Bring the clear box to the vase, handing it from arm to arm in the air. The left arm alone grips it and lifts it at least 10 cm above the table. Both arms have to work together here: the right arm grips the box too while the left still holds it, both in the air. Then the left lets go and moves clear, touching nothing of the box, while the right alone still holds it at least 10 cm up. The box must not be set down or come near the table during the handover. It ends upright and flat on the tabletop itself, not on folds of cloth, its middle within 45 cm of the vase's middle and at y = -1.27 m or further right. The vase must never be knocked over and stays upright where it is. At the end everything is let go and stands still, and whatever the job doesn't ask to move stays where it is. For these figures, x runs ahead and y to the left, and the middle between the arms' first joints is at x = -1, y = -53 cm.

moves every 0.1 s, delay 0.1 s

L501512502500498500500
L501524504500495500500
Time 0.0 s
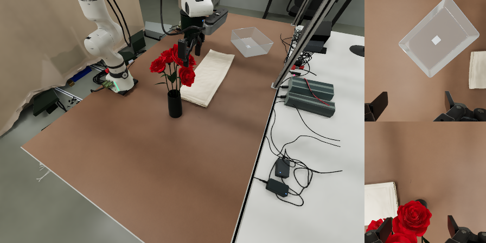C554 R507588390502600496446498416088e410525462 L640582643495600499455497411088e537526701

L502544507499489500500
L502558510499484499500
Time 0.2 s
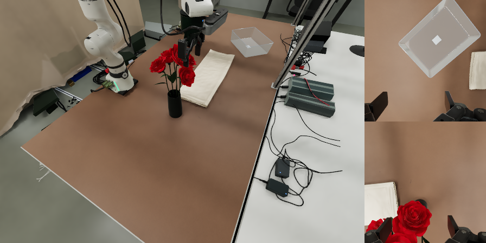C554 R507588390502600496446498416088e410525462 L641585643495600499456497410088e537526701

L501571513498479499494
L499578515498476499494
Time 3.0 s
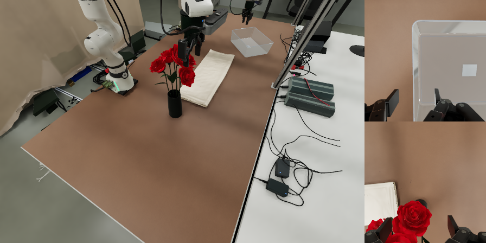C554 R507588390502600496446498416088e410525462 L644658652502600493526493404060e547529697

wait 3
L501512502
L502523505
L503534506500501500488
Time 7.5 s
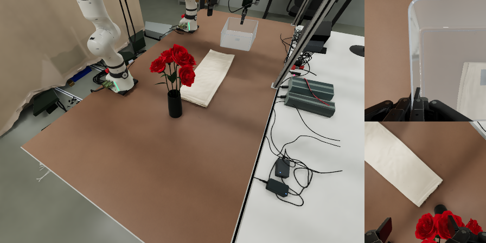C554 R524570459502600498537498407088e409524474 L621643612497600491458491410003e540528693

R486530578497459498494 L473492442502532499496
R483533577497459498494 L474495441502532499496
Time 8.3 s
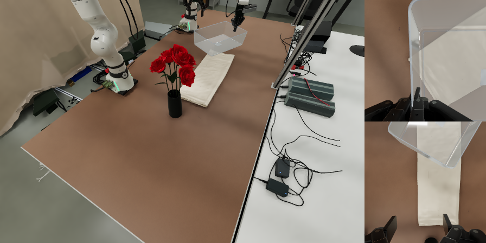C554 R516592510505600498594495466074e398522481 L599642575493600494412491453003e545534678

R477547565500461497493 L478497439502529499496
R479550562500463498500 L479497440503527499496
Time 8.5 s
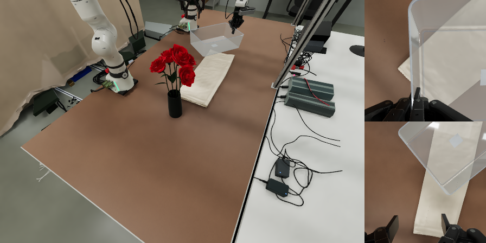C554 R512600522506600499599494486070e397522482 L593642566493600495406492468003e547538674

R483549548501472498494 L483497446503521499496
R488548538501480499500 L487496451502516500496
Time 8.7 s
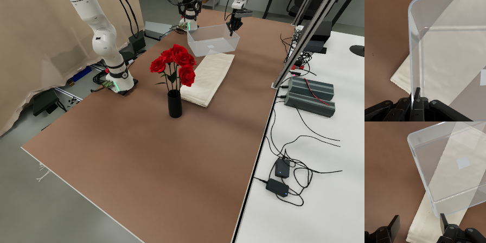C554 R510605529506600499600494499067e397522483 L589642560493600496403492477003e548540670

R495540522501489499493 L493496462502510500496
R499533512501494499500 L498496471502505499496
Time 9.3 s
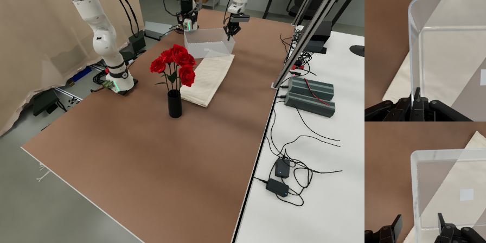C554 R507620537506600500599494511060e400522484 L583643546492600497401491488003e550548661

R503498500 L509493503503500499496
R503498500 L507495502
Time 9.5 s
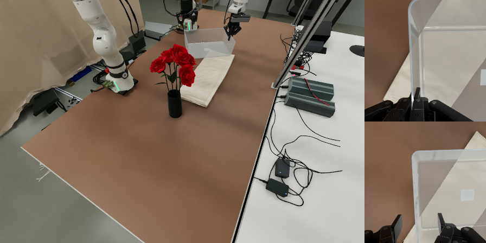C554 R507619537506600501599494511060e400522484 L584642546492600498401492488003e550548660

R502499499 L505497501
L502500500
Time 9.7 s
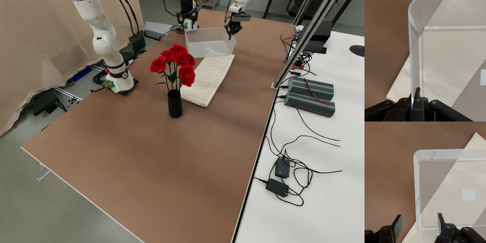C554 R507619537507600501599493512060e400522484 L586641546493600499401493489003e551549660

hold
hold
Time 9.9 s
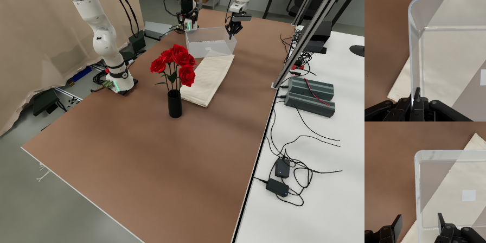C554 R507619537507600501599493513060e400522484 L586641546493600499401493489003e551549660

hold
hold
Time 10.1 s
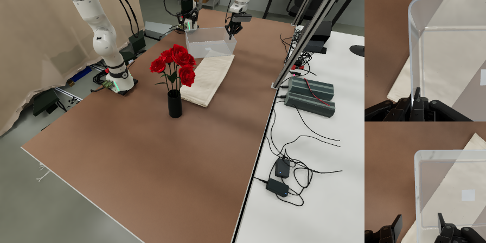C554 R508619537507600501599493513060e400522484 L586641546492600499401492489003e551550660

hold
hold
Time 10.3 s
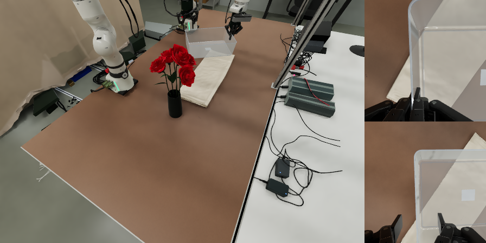C554 R508619537507600501599493513060e400522484 L586641546492600499401492488003e551550660

hold
hold
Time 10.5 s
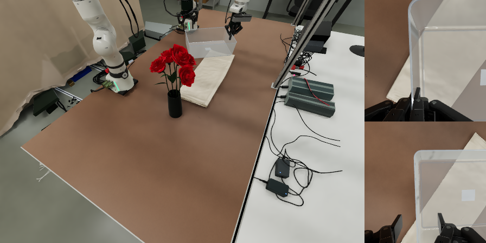C554 R507619537507600501599493513060e400522484 L586641546492600499401492488003e551550660

hold
hold
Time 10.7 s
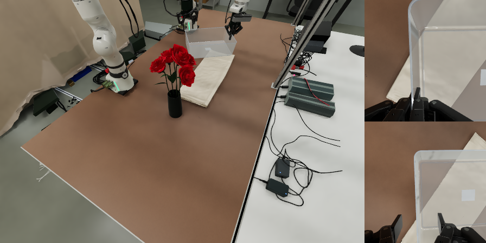C554 R507619537507600501599493513060e400522484 L586641546492600499401492488003e551550660

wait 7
R499511500
R497523499
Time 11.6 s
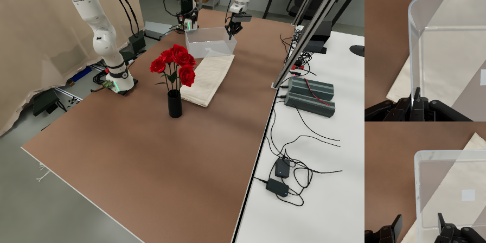C554 R507619537507600501599493512060e400522484 L586641546492600499401492488003e551550660

R496534499500500500488
R496541499500500500488
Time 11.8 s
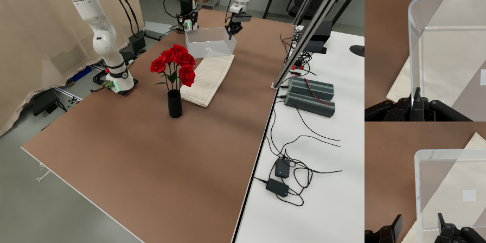C554 R507623536507600502599492512057e400522484 L586641546492600499401492488003e551550660

R498539500500500501480
R500536501500500501490
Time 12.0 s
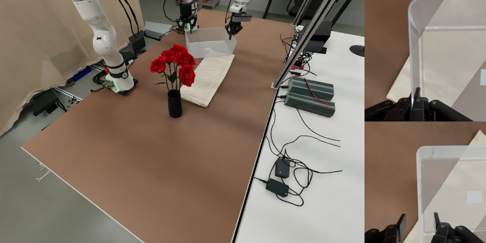C554 R506629536507600502599493513047e401522484 L586641546492600499401492488003e551550660

R502530502499500501484
R504525502499500500493
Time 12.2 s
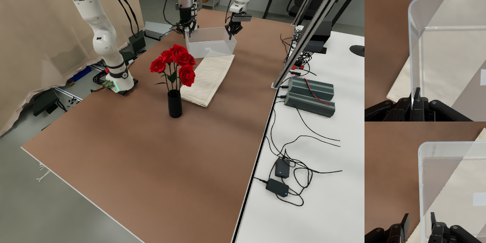C554 R505633536507600502599493513037e402523485 L586641546492600499401492488003e551549660

R505521502499500500489
R505518502499500499495
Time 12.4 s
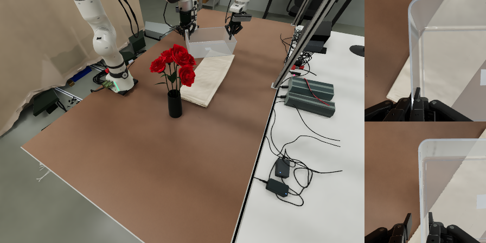C554 R505636536506600503599493513030e403523485 L586641546492600499401492488003e551549660

R505515501498500499493
R504514501
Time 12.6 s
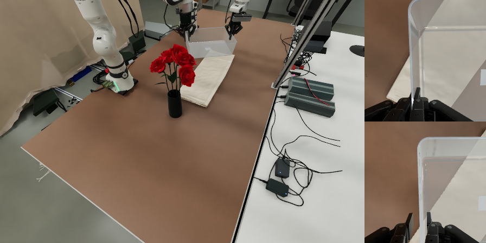C554 R505639536507600503599493513025e405523485 L586641546492600499401492488003e551549660

R504511500498500500487
R504508501498500500489
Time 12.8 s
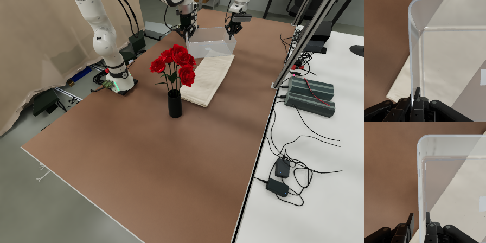C554 R505640536507600503599493513021e405523485 L586641546492600499401492488003e551549660

R504506501498500500480
R505505501498500499488
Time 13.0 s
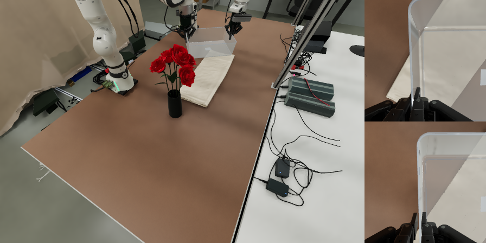C554 R505641536506600503599493513010e406523485 L585641546492600500401492488003e551549660

R505505501498500499490
R503506501
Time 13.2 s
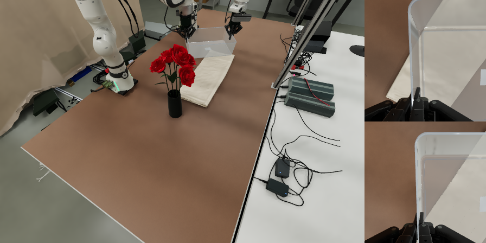C554 R506641536507600503599493513003e406523485 L585641546492600500401492488003e551549660

R503505501
R503504501
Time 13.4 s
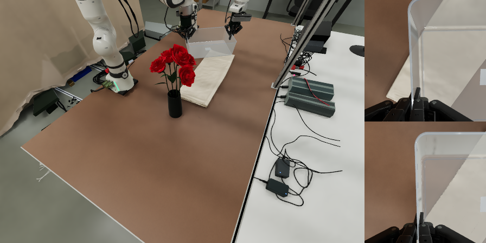C554 R506641536507600503599493513003e406524486 L585641547492600500401492488004e551549660

R502503501
R502503501
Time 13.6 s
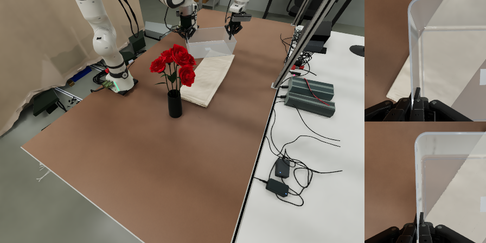C554 R506641536507600503599493513003e406524486 L586641547492600500401493488004e551549660

R502503501
R502502501
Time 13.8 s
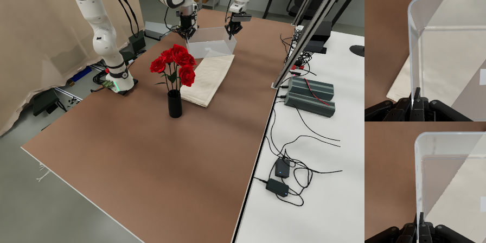C554 R506642536507600502599493513003e406524486 L586641547493600500401493488004e551549660

R502501502
R501500502
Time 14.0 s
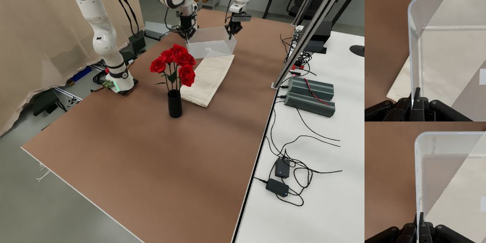C554 R506642536507600502599493514003e407524486 L586641547493600500401493488004e551549660

R501500502
hold
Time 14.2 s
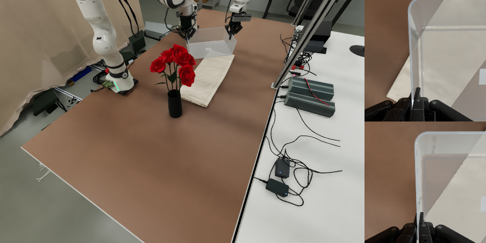C554 R506642536507600501599493513003e407524486 L586641547493600500401493488004e551549660

hold
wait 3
L499499499499500500540
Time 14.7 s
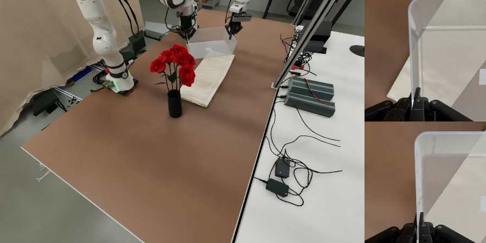C554 R506642536507600501599493513003e407524486 L586641547493600500401493488004e551549660

L499499499499500500540
L499499499499500500540
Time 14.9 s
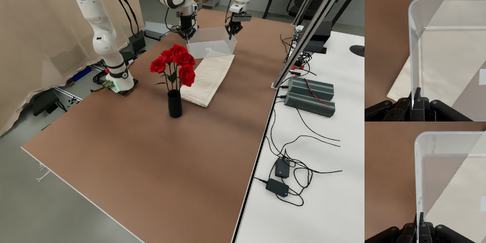C554 R506643536507600501599493513003e408524486 L586641547493600499401493488015e551549660

R501496500 L498500500500500500535
R502494500 L499491500500500500526
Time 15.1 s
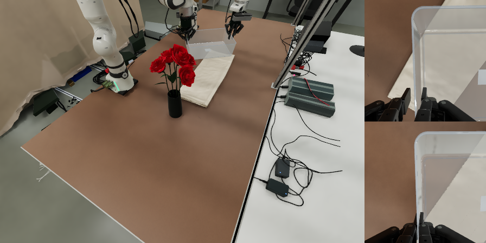C554 R506644536506600501599494513003e408524486 L586640546493600499401493488033e551549660

R502493499 L500480501500500500517
R500495499 L502462502500500500508
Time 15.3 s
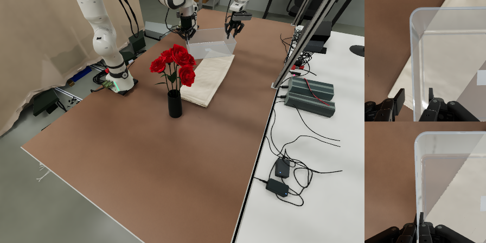C554 R507643537507600501599493513003e408524486 L586639546493600498401493488050e551548661

R499497498 L503447503
R495488492 L511439511
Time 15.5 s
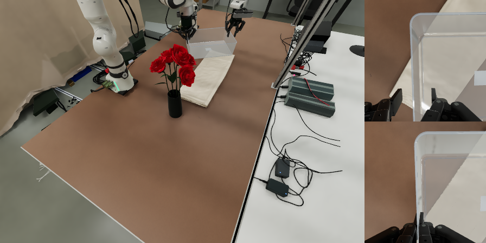C554 R507642537507600501599493513003e408524486 L586634546494600497401494487050e550547661

R492478486 L519436517
R487462476500502500496 L529443525
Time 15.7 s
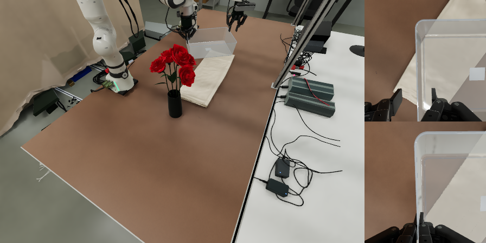C554 R507642536507600501599493513003e407524486 L588625547494600497401494487050e549546663

R482449469501503500496 L536451531502501502500
R477435460501504499496 L536461531502501502500
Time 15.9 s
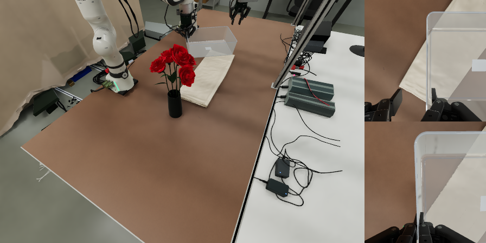C554 R506637533506600500599494511003e404523485 L592615550495600497401495487050e549544665

R473427454501504499496 L532469529502501502500
R469422451501504499496 L524478522502501502500
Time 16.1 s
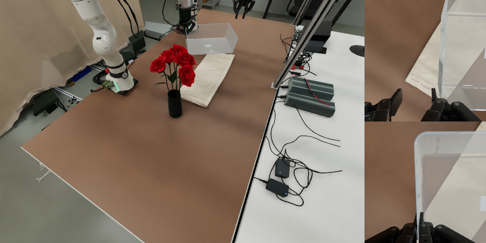C554 R503624526506600500600494507003e394522482 L599608556495600497401494487050e550543668

R467421450501505499496 L517484516502501502500
R467422451502505498496 L509491510
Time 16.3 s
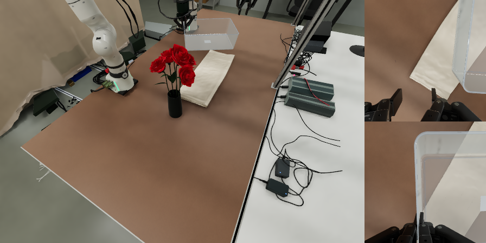C554 R498612519506600499600494503003e385521480 L602604559494600498401494487050e551542668

R470423452502505498496 L504497506
R472423453502505499496 L502500504
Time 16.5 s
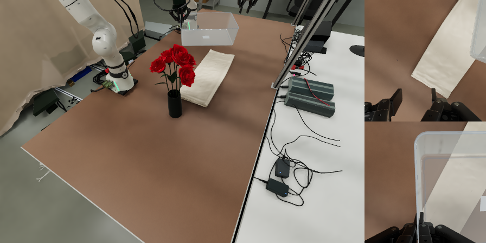C554 R495603513506600499600494500003e378522478 L602604559494600498401494487050e551542669

R474423453502505499496 L502501503
R475425451502505499496 L502501503
